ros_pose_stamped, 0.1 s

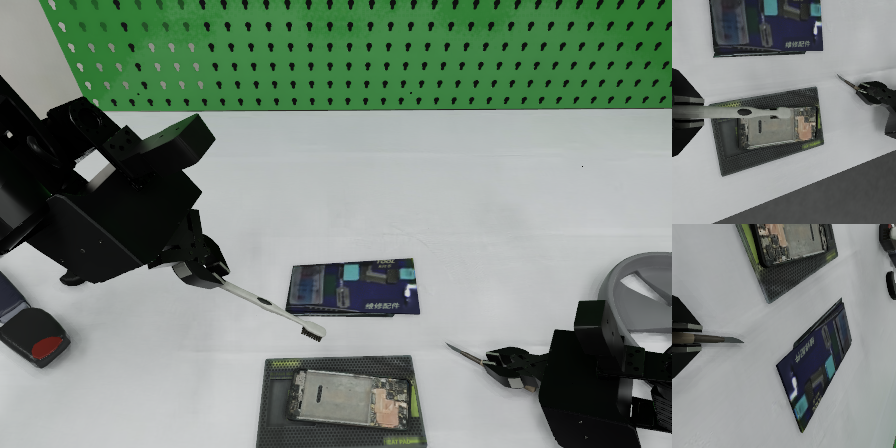R 402 -212 20, 44 71 -54, 85 -53 0, 9. L 430 163 199, -15 -53 -83, -98 19 6, 10. Camera 131 26 580, 70 -2 -71, -2 -100 1
right_pose: {position: {x: 0.4020, y: -0.2119, z: 0.0200}, orientation: {x: -0.768, y: -0.425, z: -0.418, w: 0.234}}
right_gripper: {position: 0.0089}
left_pose: {position: {x: 0.4304, y: 0.1629, z: 0.1993}, orientation: {x: 0.617, y: -0.732, z: 0.161, w: 0.239}}
left_gripper: {position: 0.0098}

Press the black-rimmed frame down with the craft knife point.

right_pose: {position: {x: 0.3990, y: -0.2066, z: 0.0303}, orientation: {x: -0.768, y: -0.438, z: -0.406, w: 0.232}}
right_gripper: {position: 0.0000}
left_pose: {position: {x: 0.4304, y: 0.1629, z: 0.1993}, orientation: {x: 0.617, y: -0.733, z: 0.161, w: 0.239}}
left_gripper: {position: 0.0029}
